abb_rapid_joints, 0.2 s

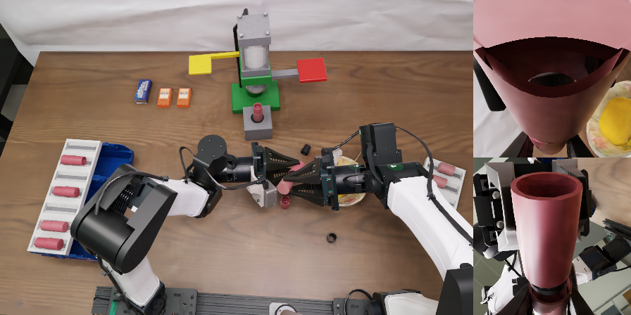R joints 9 81 45 -27 -75 65, 235 -48 208, -4 97 -23, -60 -20 -77, 25. L joints -28 105 35 64 56 62, 288 -57 173, 11 -99 -6, -56 -1 -83, 23. Camera -6 -4 856, 41 10 -90, 6 -100 -8
T_ROB_R: MoveAbsJ [9.2,81.1,44.7,-27.3,-75.4,65.0], vmax, fine, tool0;
T_ROB_R: g_MoveTo 25.0;
T_ROB_L: MoveAbsJ [-28.3,105.5,35.4,63.9,56.4,61.8], vmax, fine, tool0;
T_ROB_L: g_MoveTo 22.5;

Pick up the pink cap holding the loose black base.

T_ROB_R: MoveAbsJ [9.0,81.4,44.9,-27.8,-75.2,64.8], vmax, fine, tool0;
T_ROB_R: g_MoveTo 19.2;
T_ROB_L: g_MoveTo 16.2;
